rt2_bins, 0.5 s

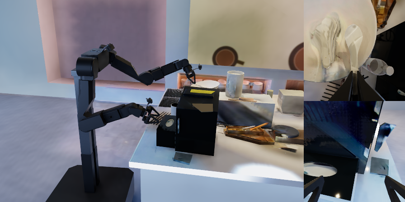R 442 -220 206, 93 3 -36, 3 -100 -1, 99. L 681 257 310, 46 -17 -87, 3 -98 21, 7. Camera 579 -1764 887, -10 93 -34, 99 11 0

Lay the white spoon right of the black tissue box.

0 118 138 138 122 135 162 125 84 124 127 135 108 96 253
